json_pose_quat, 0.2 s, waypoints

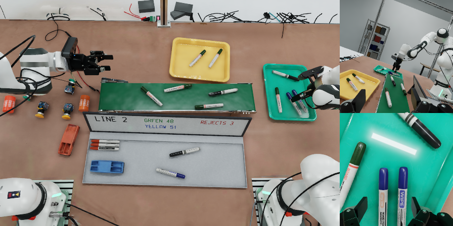R 471 -707 45, 10 5 -99, 36 -93 -1, 75. L 547 229 256, 0 -100 0, -94 0 35, 76. Camera 7 3 1092, 34 -3 -94, -1 -100 3
{"right": {"position": [0.471, -0.707, 0.045], "rotation": [0.017, -0.982, -0.180, -0.053], "gripper": 0.075}, "left": {"position": [0.547, 0.229, 0.256], "rotation": [0.582, 0.580, -0.403, 0.404], "gripper": 0.076}}

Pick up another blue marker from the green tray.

{"right": {"position": [0.467, -0.709, 0.049], "rotation": [0.003, -0.985, -0.170, 0.000], "gripper": 0.076}, "left": {"rotation": [0.582, 0.579, -0.406, 0.403]}}
